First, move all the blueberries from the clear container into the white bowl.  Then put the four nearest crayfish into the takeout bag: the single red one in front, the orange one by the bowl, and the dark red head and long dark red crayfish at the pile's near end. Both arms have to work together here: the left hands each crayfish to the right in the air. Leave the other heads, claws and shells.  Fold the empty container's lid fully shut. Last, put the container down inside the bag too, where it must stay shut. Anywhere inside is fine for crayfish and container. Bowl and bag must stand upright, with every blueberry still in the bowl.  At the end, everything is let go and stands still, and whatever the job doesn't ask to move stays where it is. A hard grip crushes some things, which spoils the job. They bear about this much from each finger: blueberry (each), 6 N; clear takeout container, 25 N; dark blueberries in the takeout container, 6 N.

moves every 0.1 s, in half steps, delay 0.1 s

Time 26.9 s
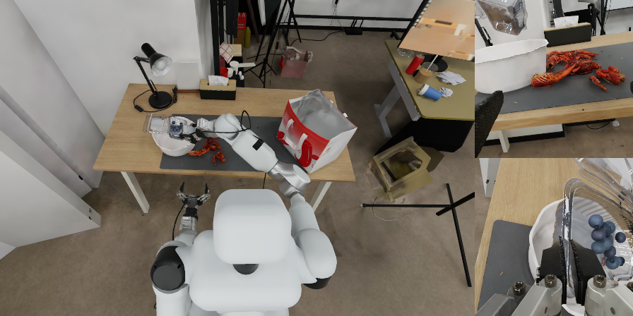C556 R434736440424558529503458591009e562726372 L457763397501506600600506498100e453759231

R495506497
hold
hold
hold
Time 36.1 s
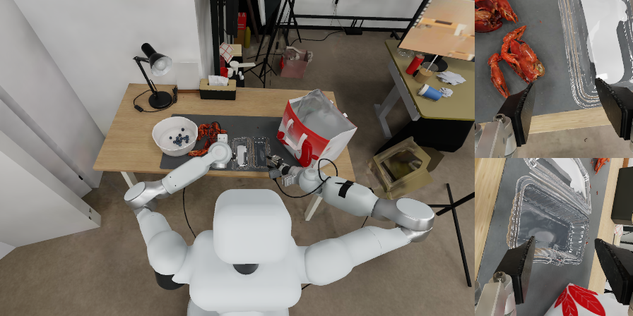C556 R542762427453552571479415548056e644690320 L495769434504588547600498495051e414727356

R482372538537486491500 L485510522504468527500
R482372538540486491500 L482512519505462525500e574354559
R487382534536488493500 L473512518510458521500e578370545
R489394531531488494500 L464504524517458518500
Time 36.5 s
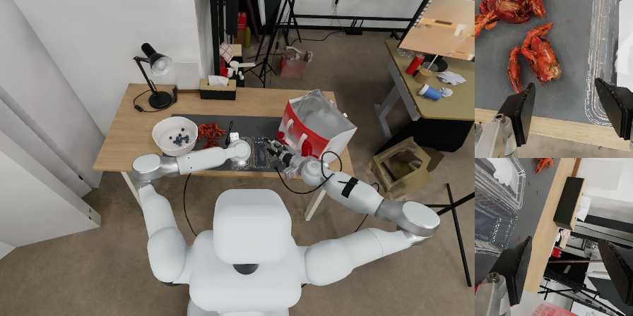C556 R539740434449537578470408524059e645690318 L494772436481588544598512518051e422701369

R495426525521492495500 L474506514513470513500
R498452518515496496500e501506503 L484504509509482508500e539460510
R497478508507498497500e500510500 L492500504505492503500
R501494503 L498498503
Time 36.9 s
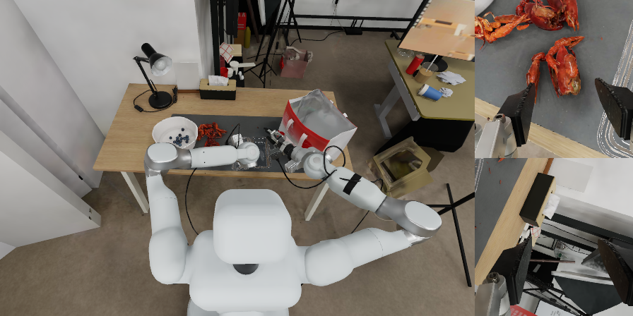C556 R537724439445525579465407506059e645689318 L488773439463581545589518542051e434687373

R503500502
hold
hold
hold
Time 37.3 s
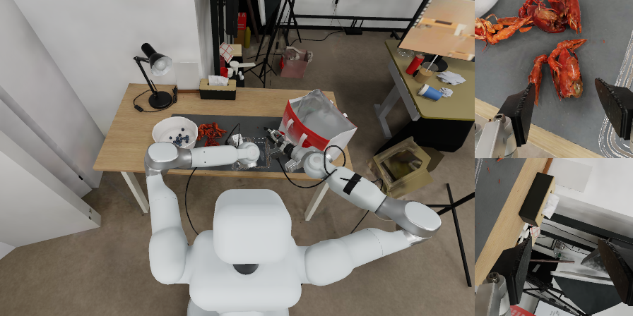C556 R537723439445526579465407506059e645690318 L488773439462581546589518542051e435687373

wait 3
R502500501 L501516503
R503500502501500503500 L500530507
L492544512499502502500
L489548517e508510503
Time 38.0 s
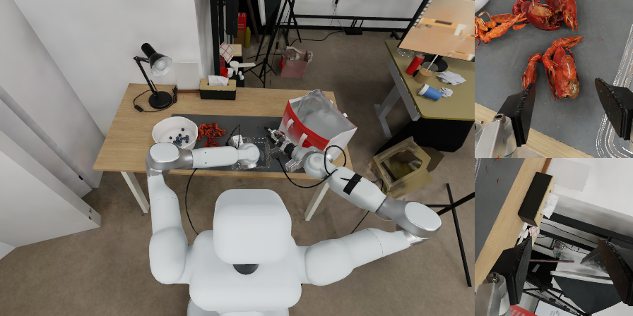C556 R537723439445525579466406505059e645690318 L488775440463581546589517542051e436688374

L484542516e506504502
L484532516
L489518509500500500460
L496508502500500500460
